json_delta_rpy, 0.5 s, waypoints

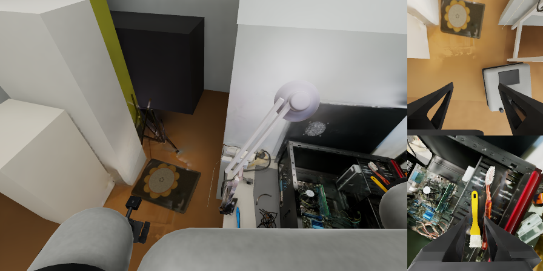R 387 -613 208, 45 12 -88, 24 -97 -1, 34. L 297 317 37, 33 -6 -94, -17 -99 1, 89. Base. Camera 65 62 790, 70 0 -72, 0 -100 1

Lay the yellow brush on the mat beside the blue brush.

{"right": {"position": {"x": -0.5, "y": 7.1, "z": -15.9}, "rotation": {"roll": -0.3, "pitch": 0.9, "yaw": 1.1}, "grip": 0.26}, "left": {"position": {"x": -0.2, "y": 0.0, "z": -0.1}}}
